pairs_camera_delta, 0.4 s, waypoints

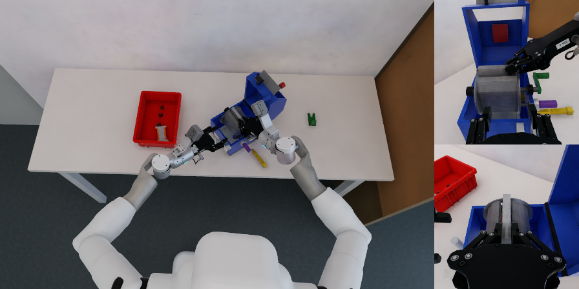R 95 -93 1240, -50 -45 74, 83 -49 26, 12. L 11 -38 1232, 79 -44 43, 59 74 -32, 55. Camera 1267, 1 -40 -92

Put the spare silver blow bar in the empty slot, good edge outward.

R: position x=+1 y=+0 z=+0 rotation rx=+0.0 ry=+0.4 rz=-0.1 grip=+18 | L: position x=+0 y=+0 z=+0 rotation rx=+0.0 ry=-0.1 rz=+0.1 grip=+1
